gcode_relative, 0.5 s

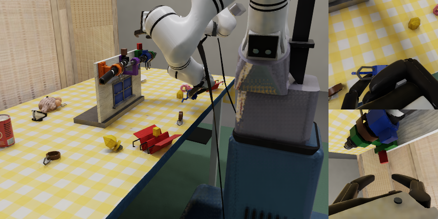R 462 -123 265, 74 -43 -51, 59 78 20, 30, tips -7 74 133, -6 126 140, -14 89 85, -32 88 81, -51 93 79. L 243 -97 66, 47 -22 -86, -37 -93 4, 33, tips 13 68 134, 15 124 141, 20 86 84, 37 87 77, 55 94 72. Camera -49 878 391, 36 -86 -35, -92 -39 0

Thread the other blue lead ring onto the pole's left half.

T1 G91 G1 X0.0 Y0.0 Z0.0 A0.0 B0.0 C0.0 S32.6
T2 G91 G1 X17.5 Y5.6 Z27.3 A-5.5 B-4.5 C2.8 S0.0
